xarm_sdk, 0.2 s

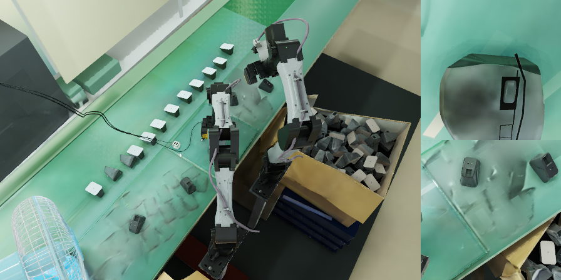R 195 -357 310, 36 -30 -88, -56 -83 5, 94. L 263 -176 55, -8 15 -99, -84 -54 -1, 85. Camera -103 396 1167, 30 -42 -86, -82 -57 0
right.set_servo_cartesian([195.1, -356.9, 310.3, 176.9, -27.8, -32.4])
right.set_gripper_position(850)
left.set_servo_cartesian([263.2, -175.8, 54.8, -179.4, 9.5, -57.1])
left.set_gripper_position(766)

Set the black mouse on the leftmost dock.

right.set_servo_cartesian([195.1, -356.9, 310.2, 176.9, -27.8, -32.4])
left.set_servo_cartesian([260.5, -170.3, 41.8, -179.4, 10.5, -56.7])
left.set_gripper_position(761)
